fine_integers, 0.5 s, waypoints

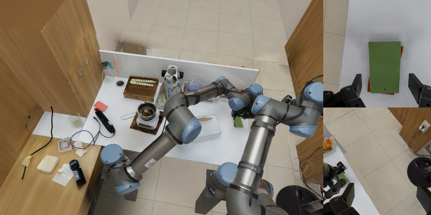R 286 -561 416, 40 -26 -88, -55 -84 0, 88. L 449 -412 43, 0 0 -100, -20 98 0, 68. Camera -382 -25 1265, 56 9 -82, 17 -99 0
28640,-56108,41574,27965,-8383,7040,8757,44923,-41176,4317,-3195,31216,-20,6755

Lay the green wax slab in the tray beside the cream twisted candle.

28640,-56110,41568,27961,-8388,7038,8760,44767,-41162,1931,-3190,31238,37,6766
